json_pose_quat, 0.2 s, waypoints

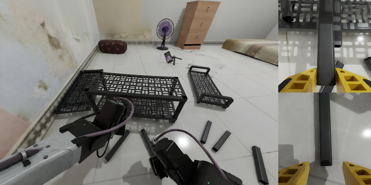R 173 -107 63, 47 17 -87, 35 -94 1, 46. L 308 85 131, 64 -7 -77, -10 -99 1, 22. Camera 59 -2 547, 76 -5 -65, -4 -100 3
{"right": {"position": [0.173, -0.107, 0.063], "rotation": [0.042, -0.951, -0.175, -0.253], "gripper": 0.046}, "left": {"position": [0.308, 0.085, 0.131], "rotation": [0.021, 0.939, -0.047, 0.341], "gripper": 0.022}}

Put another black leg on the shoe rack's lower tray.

{"right": {"position": [0.173, -0.103, 0.057], "rotation": [0.051, -0.947, -0.176, -0.263]}, "left": {"position": [0.325, 0.068, 0.146], "rotation": [0.023, 0.932, -0.045, 0.358], "gripper": 0.000}}
